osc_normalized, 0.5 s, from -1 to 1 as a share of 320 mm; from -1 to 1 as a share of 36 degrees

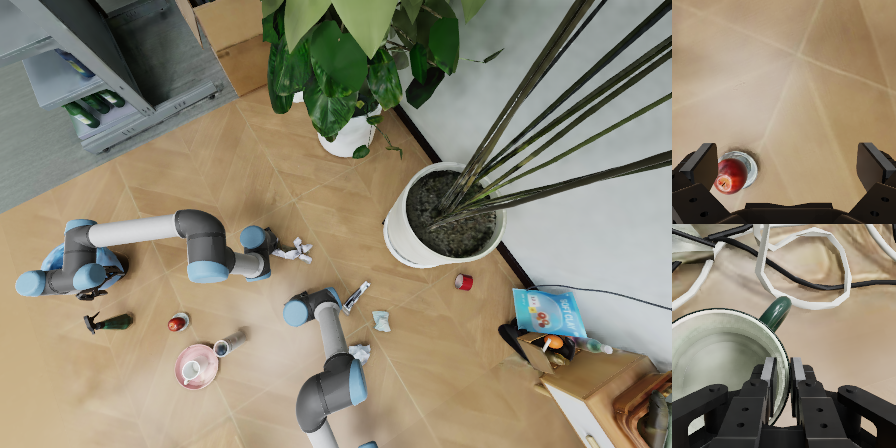R -106 -988 159, -34 -40 -85, -93 30 23, 10. L -539 288 365, 1 0 -100, 93 37 1, 85. Camera 222 -190 1437, 12 19 -97, 85 -53 0

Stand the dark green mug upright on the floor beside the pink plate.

[-0.416, 0.236, 0.005, 0.004, 0.003, -0.340, 1.00, 0.000, 0.000, 0.000, 0.000, 0.000, 0.000, -1.00]
